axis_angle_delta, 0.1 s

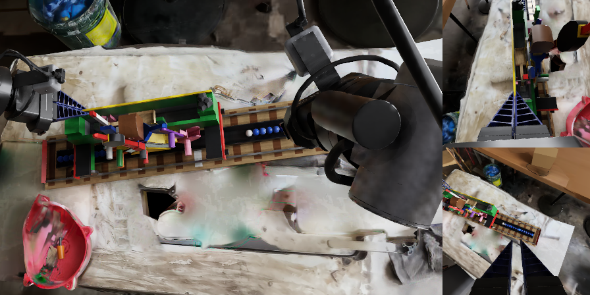R 367 -230 277, 50 29 -82, 50 -87 0, 19. L 424 210 117, 8 -57 -82, -99 -12 -1, 4. Camera 142 -205 855, 26 17 -95, 3 -99 -17

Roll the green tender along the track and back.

right position: 0.0 0.0 0.0; rotation: -0.38 -0.37 -0.85 0.1; gripper: 1.9
left position: -0.3 2.0 -0.1; rotation: 0.37 0.82 0.44 0.5; gripper: 0.0
